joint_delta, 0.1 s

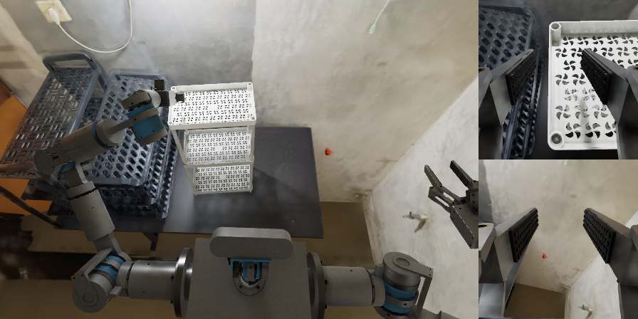R joints 143 33 -52 -109 125 95 20, 258 -475 692, 94 -2 -35, 8 -96 27, 50. L joints -40 69 -13 -88 -84 105 -69, 551 269 620, 70 6 -71, 8 -100 0, 50. Camera -105 6 1318, 52 3 -86, 3 -100 -2

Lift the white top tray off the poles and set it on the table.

R435563507556512482519502 L500500500500500500500502
